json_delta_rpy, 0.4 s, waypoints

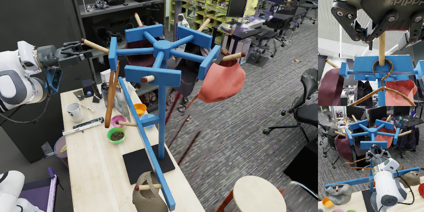R 524 100 735, 99 -8 9, -8 -100 0, 62. Camera 552 -579 1039, 23 71 -67, 95 -31 0

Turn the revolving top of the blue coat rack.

{"arm": {"position": {"x": 19.5, "y": -37.1, "z": 12.6}, "rotation": {"roll": -0.4, "pitch": -1.0, "yaw": 2.1}, "grip": 0.55}}
